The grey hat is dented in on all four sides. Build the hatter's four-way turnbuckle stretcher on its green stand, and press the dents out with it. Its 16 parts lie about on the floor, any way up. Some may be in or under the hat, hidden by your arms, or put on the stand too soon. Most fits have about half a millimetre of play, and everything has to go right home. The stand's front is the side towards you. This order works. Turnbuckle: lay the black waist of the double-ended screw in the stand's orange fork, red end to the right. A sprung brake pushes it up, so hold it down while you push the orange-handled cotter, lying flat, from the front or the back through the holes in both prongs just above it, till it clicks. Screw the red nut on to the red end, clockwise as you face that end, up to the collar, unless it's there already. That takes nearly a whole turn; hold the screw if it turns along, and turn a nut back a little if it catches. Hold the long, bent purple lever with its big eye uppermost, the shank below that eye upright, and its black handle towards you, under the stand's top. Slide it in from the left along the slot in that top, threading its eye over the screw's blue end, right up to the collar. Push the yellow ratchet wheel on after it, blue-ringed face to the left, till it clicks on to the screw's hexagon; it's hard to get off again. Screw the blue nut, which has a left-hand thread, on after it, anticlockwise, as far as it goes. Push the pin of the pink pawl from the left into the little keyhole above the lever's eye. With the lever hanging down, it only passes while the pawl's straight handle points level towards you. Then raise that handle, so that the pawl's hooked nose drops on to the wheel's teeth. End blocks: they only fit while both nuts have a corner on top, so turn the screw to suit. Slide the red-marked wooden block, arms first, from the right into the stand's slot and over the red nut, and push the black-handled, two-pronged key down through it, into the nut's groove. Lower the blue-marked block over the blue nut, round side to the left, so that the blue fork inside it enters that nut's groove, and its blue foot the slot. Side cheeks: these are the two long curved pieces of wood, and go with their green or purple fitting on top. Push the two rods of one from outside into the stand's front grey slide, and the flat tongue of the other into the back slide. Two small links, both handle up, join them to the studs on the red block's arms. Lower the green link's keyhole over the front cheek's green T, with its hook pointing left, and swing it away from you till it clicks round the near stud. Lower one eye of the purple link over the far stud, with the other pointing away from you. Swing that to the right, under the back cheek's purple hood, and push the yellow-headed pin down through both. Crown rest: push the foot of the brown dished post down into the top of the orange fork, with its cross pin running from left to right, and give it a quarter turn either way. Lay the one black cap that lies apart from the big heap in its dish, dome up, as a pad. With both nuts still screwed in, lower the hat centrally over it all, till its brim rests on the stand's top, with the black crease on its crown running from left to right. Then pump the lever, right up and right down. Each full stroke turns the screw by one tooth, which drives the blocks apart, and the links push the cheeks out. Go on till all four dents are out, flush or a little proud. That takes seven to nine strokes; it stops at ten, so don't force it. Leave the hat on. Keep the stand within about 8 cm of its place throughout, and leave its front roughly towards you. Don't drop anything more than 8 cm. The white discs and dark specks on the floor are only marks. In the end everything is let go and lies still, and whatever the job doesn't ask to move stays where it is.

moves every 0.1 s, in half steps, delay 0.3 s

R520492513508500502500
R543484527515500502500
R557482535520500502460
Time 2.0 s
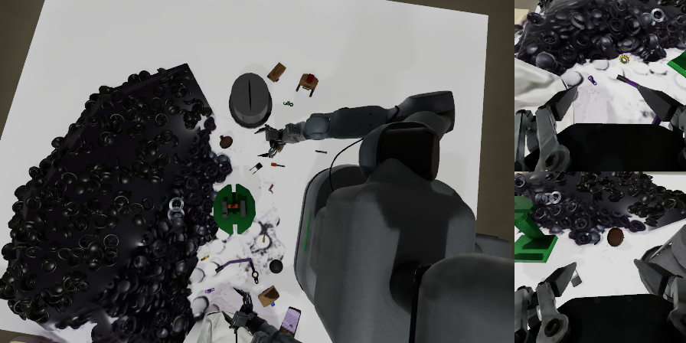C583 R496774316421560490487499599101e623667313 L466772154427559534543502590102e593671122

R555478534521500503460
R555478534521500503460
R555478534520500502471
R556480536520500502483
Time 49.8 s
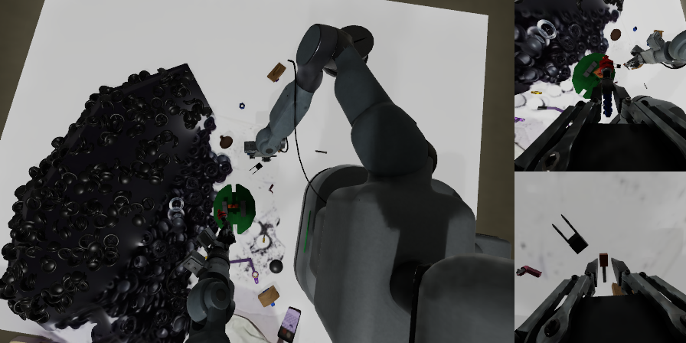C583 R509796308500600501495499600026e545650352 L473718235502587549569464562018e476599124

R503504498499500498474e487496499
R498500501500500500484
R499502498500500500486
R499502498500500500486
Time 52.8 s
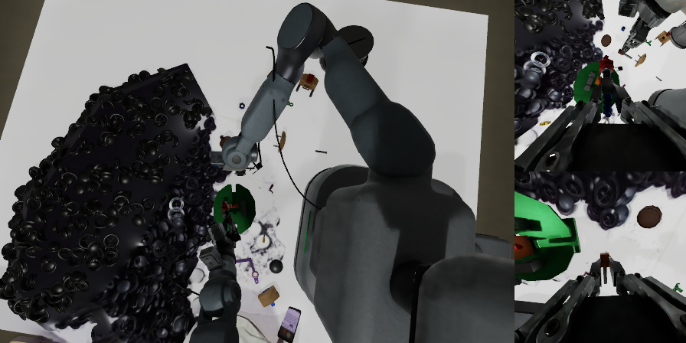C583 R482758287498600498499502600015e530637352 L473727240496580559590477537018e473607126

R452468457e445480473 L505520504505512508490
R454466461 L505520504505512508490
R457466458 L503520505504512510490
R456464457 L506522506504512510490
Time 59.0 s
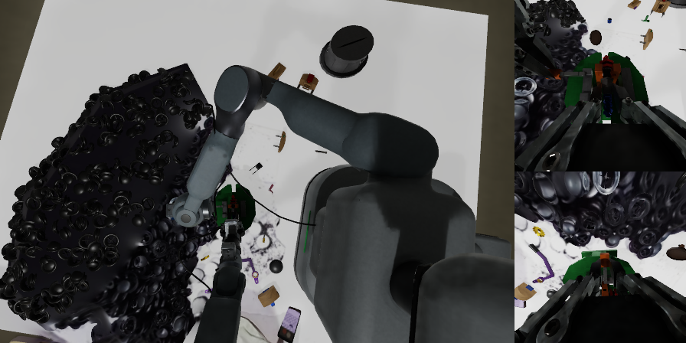C583 R452753248500600500495500600015e493639319 L475756245496571571600501505018e468629138

L500508500
hold
hold
hold
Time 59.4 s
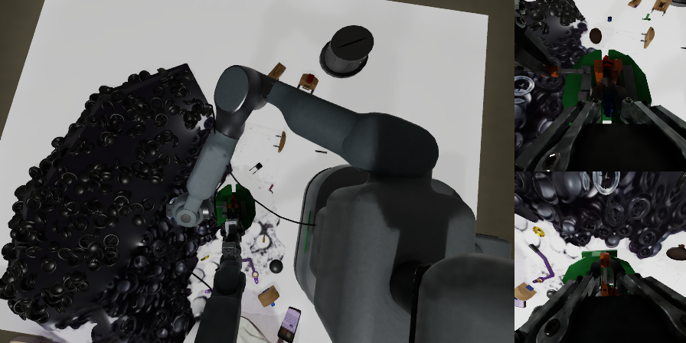C583 R452753248500600500495500600015e493639319 L475758245496570571600501505018e468631139

R506504498500498500490
R510506496499496498490
R515506498
R516504499
R515502502
R515502505
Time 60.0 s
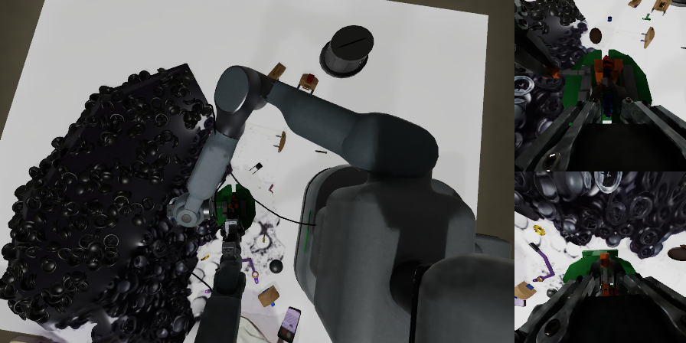C583 R453754247501600499494501600015e493639319 L475758245496570571600501505018e468631139

R513502506e498490504
R515502505e497490502
R507498503
hold
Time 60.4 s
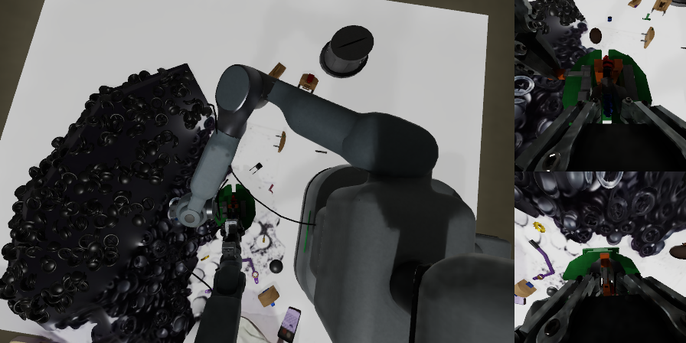C583 R455754247501600499494501600015e494639320 L475758245496570571600501505018e468631139

hold
hold
hold
hold
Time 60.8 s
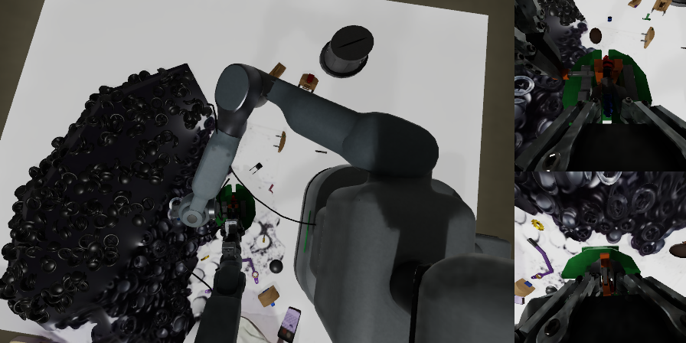C583 R457754247501600500494501600015e494638320 L475758245496570571600501505018e468631139

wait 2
R501500502
R502500503
R504500502
R507500500
R510500501
R511500502
R508502502
R507502500
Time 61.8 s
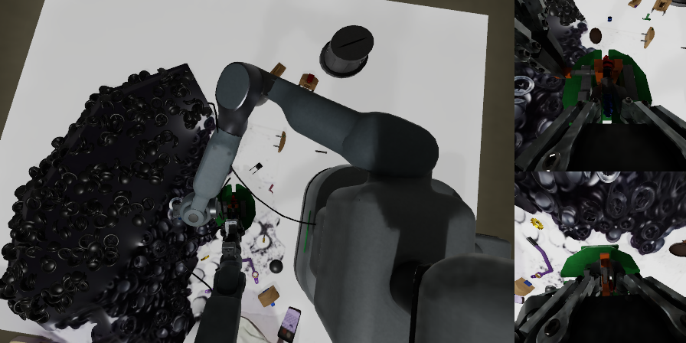C583 R458754248501600499494501600015e494638320 L475758245496570571600501505018e468631139

R507502500
R507502500
R507502500
R507502500
R506502501
R506502501
R506502501
R506502501
R506502501
hold
R494500502
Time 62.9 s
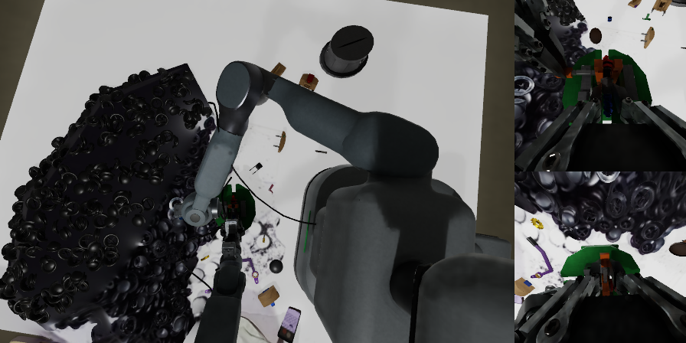C583 R458754248501600499494501600015e494638321 L475758245496570571600501505018e468631139

R494500502
R501500502501502497490
R508500502501502494490
R506500501
R506500501
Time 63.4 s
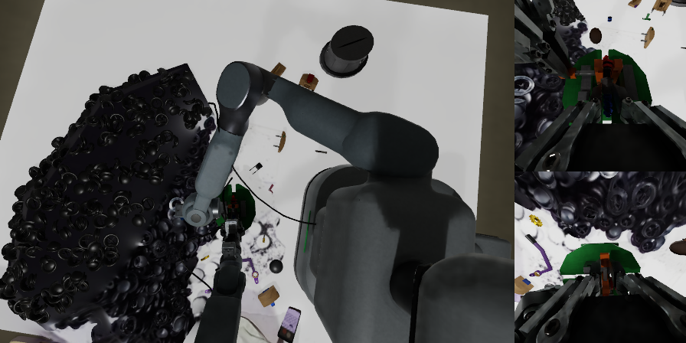C583 R459754248502600500494501600015e494638321 L475758245496570571600501505018e468631139

R510500501
R512500500
R512500500
R513500501
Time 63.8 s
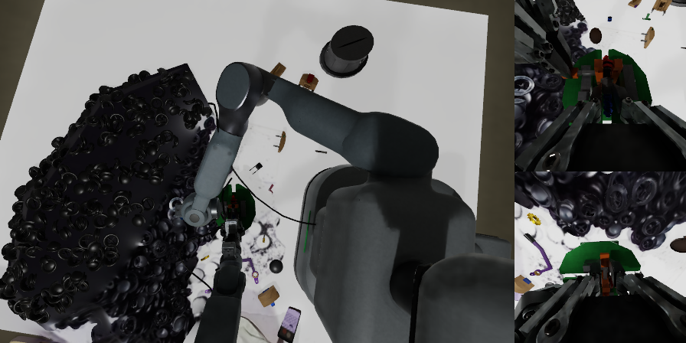C583 R461754248503600500494500600015e494638321 L475758245496570571600501505018e468631139

R510498501
R507498500
R503500501
hold
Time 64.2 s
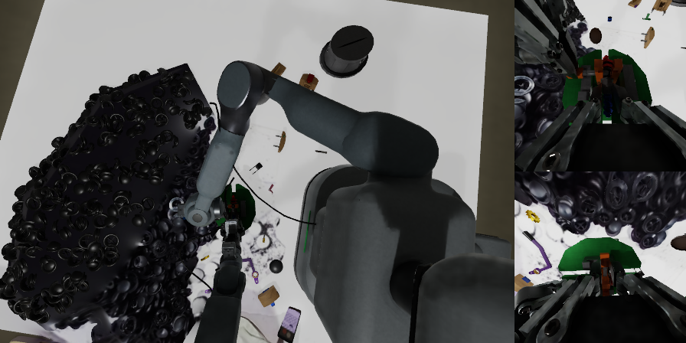C583 R463754248504600500494500600015e495638321 L475758245496570571600501505018e468631139

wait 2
R506500501
R510500501
R513500501501500502490
R508500502
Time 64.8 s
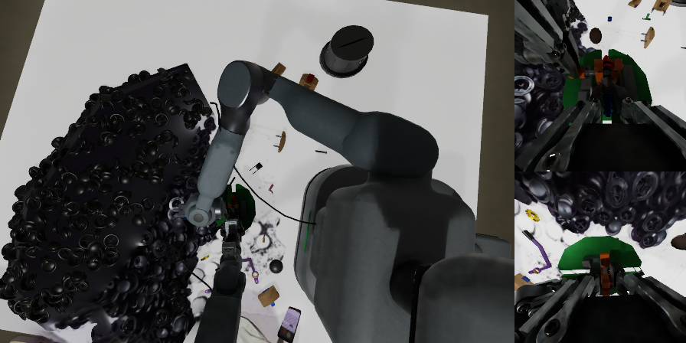C583 R463754248504600500494500600015e495638322 L475758245496570571600501505018e468631139

R507500500
R504500500
R504500500
R504500500
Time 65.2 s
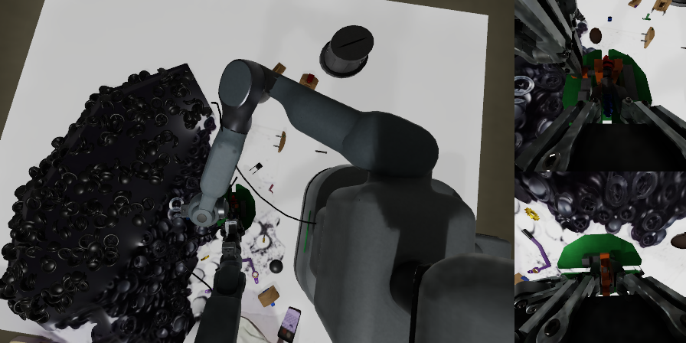C583 R464754248502600500494500600015e495638322 L475758245496570571600501505018e468631139

R504500500
R504500500
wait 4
L500502500497500499514
L500502500497500499508
L500500500500500500506
hold
hold
L498500497
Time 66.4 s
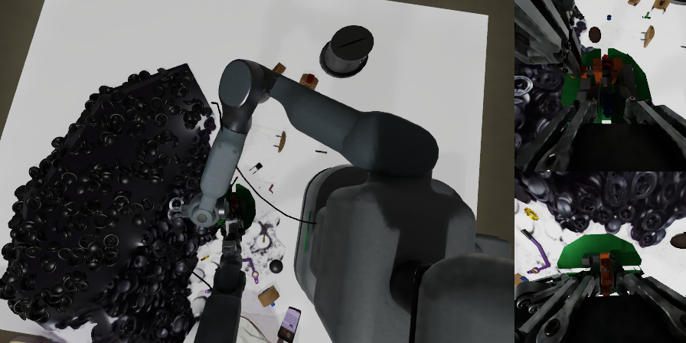C583 R464754248502600501494499600015e495638322 L475759245497571570600500504026e468631139

L498500497
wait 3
L500488488
L499476477
L503472475
L508474479
L507486489
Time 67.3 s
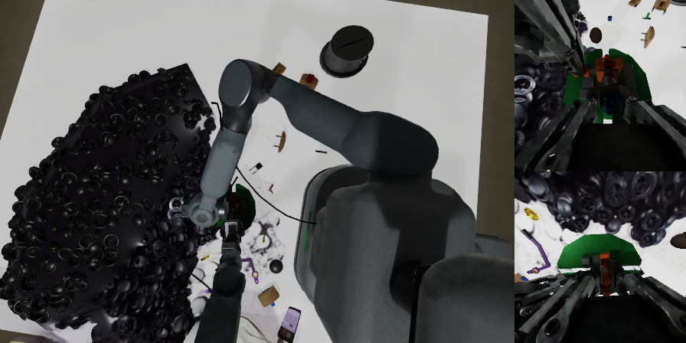C583 R464754248502600501494499600015e495638322 L474757243496571570600501505026e468630138

L505496497
L504500500
L504500500
L504498500
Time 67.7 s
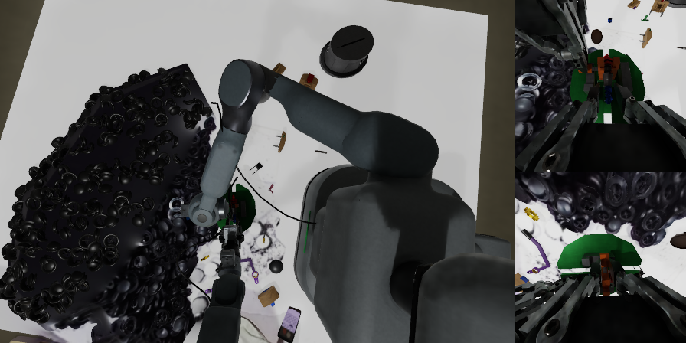C583 R464754248502600501494499600015e495638322 L474753240496571571600501505026e469626134

hold
hold
R507500500
R513500501
R514500500
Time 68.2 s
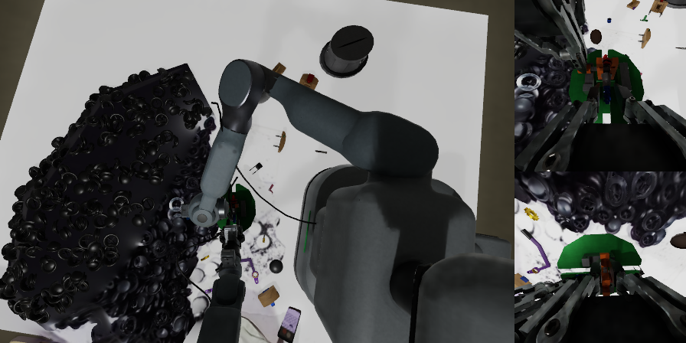C583 R464754248502600501494499600015e495638322 L475753240496571571600501505026e470626134

R515500498
R517500497
R517500497497498499490
R513500494
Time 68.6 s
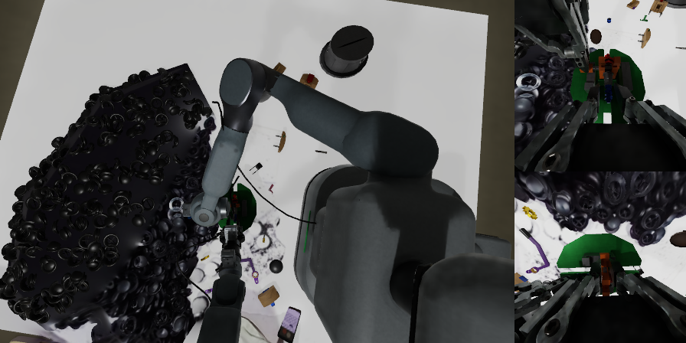C583 R466754249502600501495499600015e496638323 L475753240496571571600501505026e470626134

R508500495
R506500494
R506500494
R506500494
